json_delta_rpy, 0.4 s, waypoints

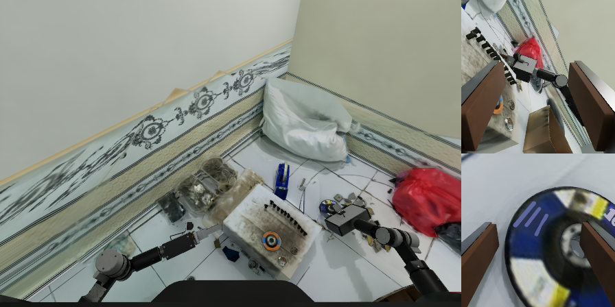R 600 -430 29, 67 20 -71, 44 -89 16, 50. L 429 52 248, 43 -90 -1, -38 -19 90, 38. Base. Camera 134 -1 941, 67 1 -75, 0 -100 -1

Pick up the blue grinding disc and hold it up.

{"right": {"position": {"x": 3.5, "y": -1.9, "z": 7.7}, "rotation": {"roll": -2.0, "pitch": 6.8, "yaw": 0.1}, "grip": 0.66}, "left": {"position": {"x": 0.2, "y": -0.1, "z": 0.8}, "grip": 0.52}}
